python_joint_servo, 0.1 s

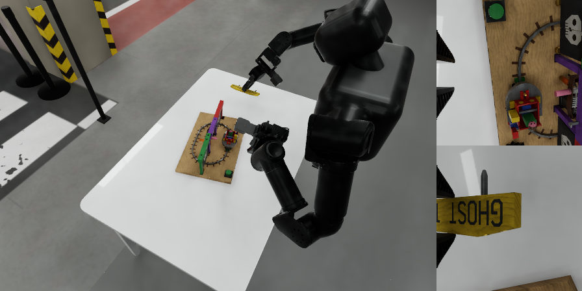R joints -60 -69 80 -88 66 -31 26, 507 -363 124, 42 10 -90, 13 98 16, 36. L joints 13 25 -20 -138 101 46 83, 283 49 185, 38 -27 -88, 10 -94 34, 24. Camera 49 745 1082, 31 -55 -78, -87 -50 0
right.servo_j([-1.042, -1.198, 1.395, -1.528, 1.157, -0.536, 0.457])
right.gripper.move(0.036)
left.servo_j([0.226, 0.434, -0.354, -2.409, 1.767, 0.803, 1.452])
left.gripper.move(0.024)

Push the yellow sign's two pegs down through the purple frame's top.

right.servo_j([-1.052, -1.201, 1.370, -1.594, 1.055, -0.533, 0.545])
right.gripper.move(0.000)
left.servo_j([0.248, 0.441, -0.295, -2.464, 1.828, 0.765, 1.420])
left.gripper.move(0.025)
